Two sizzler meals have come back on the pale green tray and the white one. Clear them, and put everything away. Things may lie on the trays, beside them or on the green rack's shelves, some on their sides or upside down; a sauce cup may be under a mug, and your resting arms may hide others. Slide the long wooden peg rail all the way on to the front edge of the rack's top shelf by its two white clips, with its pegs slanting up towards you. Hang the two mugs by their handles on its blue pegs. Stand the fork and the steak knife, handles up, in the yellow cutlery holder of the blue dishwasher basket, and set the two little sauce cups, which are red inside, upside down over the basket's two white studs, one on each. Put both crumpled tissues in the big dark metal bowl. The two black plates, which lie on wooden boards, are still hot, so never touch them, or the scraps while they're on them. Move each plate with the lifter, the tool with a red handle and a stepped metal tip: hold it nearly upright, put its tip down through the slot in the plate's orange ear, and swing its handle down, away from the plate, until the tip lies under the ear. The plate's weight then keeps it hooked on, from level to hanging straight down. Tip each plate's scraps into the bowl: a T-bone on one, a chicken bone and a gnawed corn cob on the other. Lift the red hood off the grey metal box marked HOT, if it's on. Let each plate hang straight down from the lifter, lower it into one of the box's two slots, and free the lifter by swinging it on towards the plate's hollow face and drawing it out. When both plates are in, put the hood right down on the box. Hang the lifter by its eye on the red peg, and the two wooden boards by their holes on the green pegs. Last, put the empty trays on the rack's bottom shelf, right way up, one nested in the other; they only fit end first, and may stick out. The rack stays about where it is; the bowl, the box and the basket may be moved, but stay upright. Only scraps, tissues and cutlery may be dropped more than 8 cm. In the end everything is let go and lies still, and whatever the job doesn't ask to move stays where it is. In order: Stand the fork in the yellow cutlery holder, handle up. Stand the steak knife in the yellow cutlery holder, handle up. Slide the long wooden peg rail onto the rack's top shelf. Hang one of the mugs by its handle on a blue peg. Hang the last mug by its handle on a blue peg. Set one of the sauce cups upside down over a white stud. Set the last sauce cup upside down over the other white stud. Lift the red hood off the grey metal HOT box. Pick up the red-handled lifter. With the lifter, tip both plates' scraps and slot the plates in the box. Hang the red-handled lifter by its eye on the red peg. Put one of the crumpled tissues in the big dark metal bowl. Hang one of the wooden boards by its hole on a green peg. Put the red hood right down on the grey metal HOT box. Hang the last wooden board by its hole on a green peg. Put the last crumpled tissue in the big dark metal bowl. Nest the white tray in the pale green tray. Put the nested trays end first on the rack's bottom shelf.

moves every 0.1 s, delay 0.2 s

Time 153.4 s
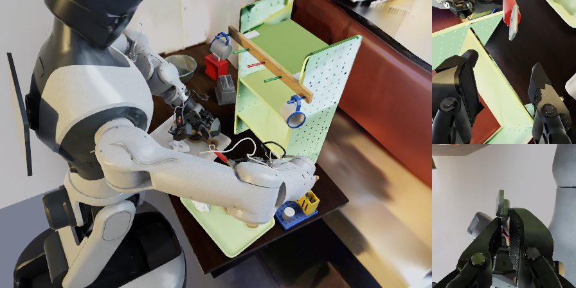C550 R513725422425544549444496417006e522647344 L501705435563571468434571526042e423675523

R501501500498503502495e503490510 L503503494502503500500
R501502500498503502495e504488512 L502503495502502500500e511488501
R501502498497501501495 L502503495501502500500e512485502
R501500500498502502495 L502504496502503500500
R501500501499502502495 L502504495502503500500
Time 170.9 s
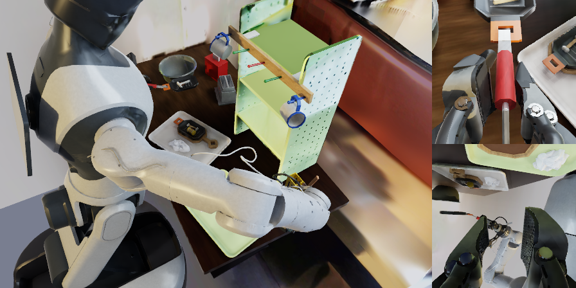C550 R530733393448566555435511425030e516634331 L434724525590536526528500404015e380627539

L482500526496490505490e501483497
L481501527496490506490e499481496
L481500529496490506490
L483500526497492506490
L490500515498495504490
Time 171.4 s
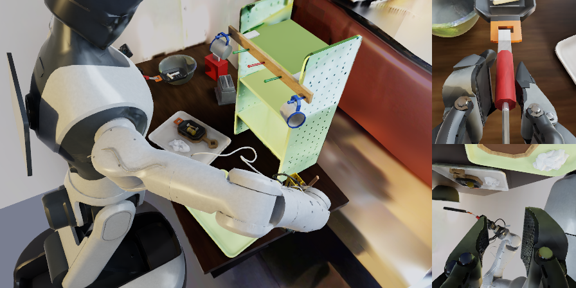C550 R530733393448566555435511425030e516634331 L424724540580546539545496411015e383619538

L492500512499496503490e495491496
L491500513498495503490e492490496
L492499513499495502490
L493500511499496502490
L494501508499497502490
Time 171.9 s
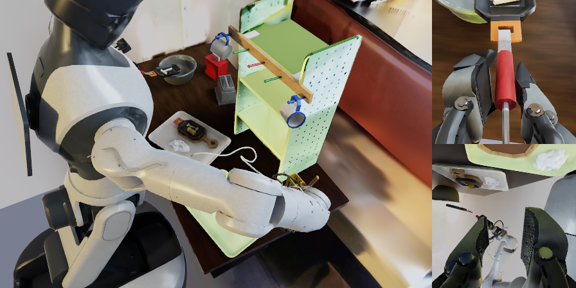C550 R530733393448566555435511425030e516634331 L418724548572553545554497416015e384613536

L495500507499498502490
L496500506499498501490
L496500506499498501490e493496497
L496501505499498502490e493495497
L497500506
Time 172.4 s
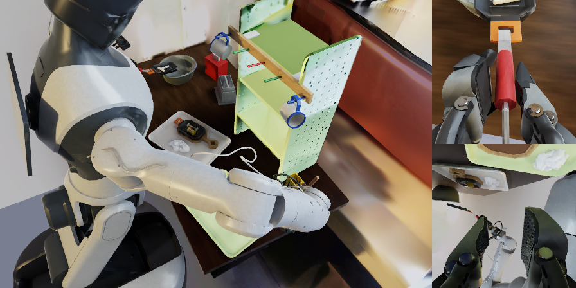C550 R530733393448566555435511425030e516634331 L415724552568556547558497419015e385611536

L498500504500498500490
L498500502
hold
hold
hold
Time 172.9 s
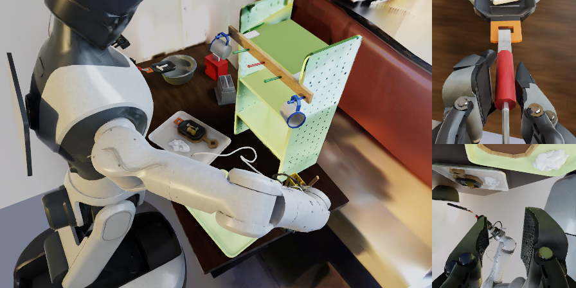C550 R530733393448566555435511425030e516634331 L414724554566557549560498420015e384609534

hold
L512492497497495504490
L523484495494491508490
L533477495492491508490
L532479497491490509490
L532479497490490508490
L531478497490490507490
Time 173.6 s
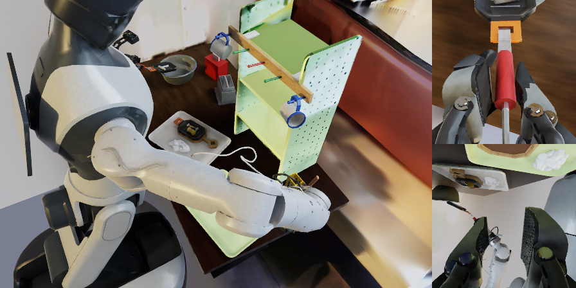C550 R530733393448566555435511425030e516634331 L421719553551570551572499430015e391596528

L530479500490490507490
L530480502490490507490
L530480506490490506490
L529481508490490505490
L528483512489490504490
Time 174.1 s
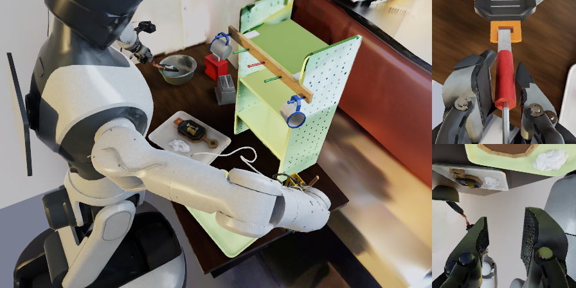C550 R530733393448566555435511425030e516634331 L433711552527586542586498449015e396580513

L527484513489490504490
L524485514489489504490e517501499
L523487513488489504490e519503502
L519487515488489504490
L519487516487489503490
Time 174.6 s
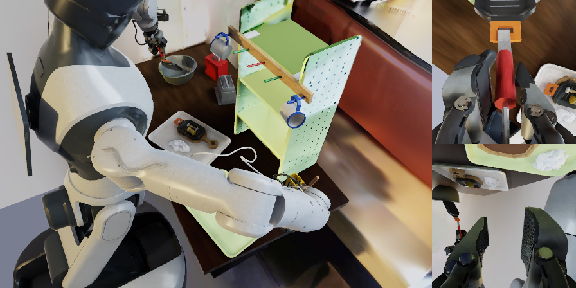C550 R530733393448566555435511425030e516634331 L444704556511596526595497469015e401578511

L517489517487489502490
L516490519487488502490
L513492520487488501490
L512493521487488500490
L508496521488489500490
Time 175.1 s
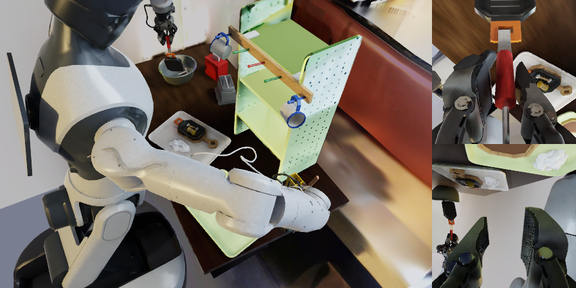C550 R530733393448566555435511425030e516634331 L452697563503600502599497490015e409584516

L507498520490491500490
L504499517492493500490
L503500510496496500490
L501501508496496500490
L502500507495496499490
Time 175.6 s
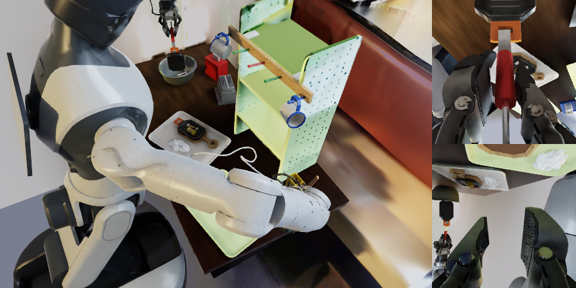C550 R530733393448566555435511425030e516634331 L455695572504599484600497507015e415595524

L501500509496496499490
L501500506496497499490
L501500506496497499490
L501501506496497500490
L501501507497497500490
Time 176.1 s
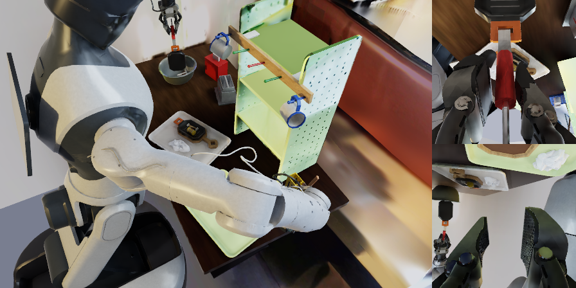C550 R530733393448566555435511425030e516634331 L456695575506597477599497514015e417601527

L501501505
hold
hold
hold
hold
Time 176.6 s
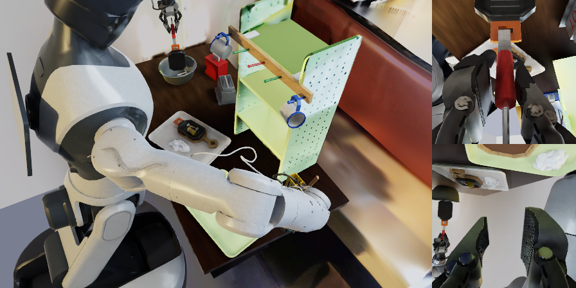C550 R530733393448566555435511425030e516634331 L456695577507596474598497517015e418604529

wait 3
L504486497501507499490
L508473495502514498490
L513476495503518498490
L513486495504519498490
L513493493504519498490
L513494492504519499490
L513496492504519499490
